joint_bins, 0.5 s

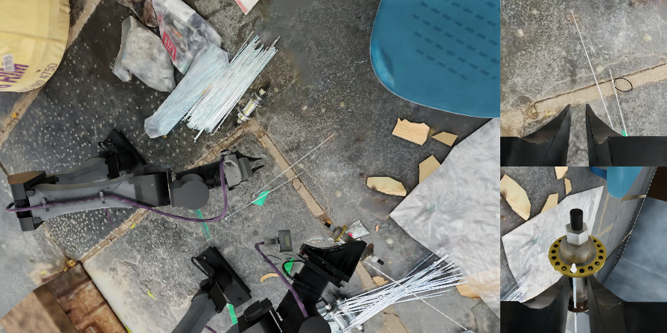R joints -12 91 61 -4 -26 -107, 472 -307 197, 82 27 -51, 48 17 86, 16. L joints -40 104 68 0 -10 -19, 391 -50 118, 72 -37 -59, -35 -92 16, 15. Camera 654 -82 758, -41 6 -91, 69 -64 -35

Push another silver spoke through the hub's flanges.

122 135 136 126 126 126 0 109 177 173 127 74 117 47
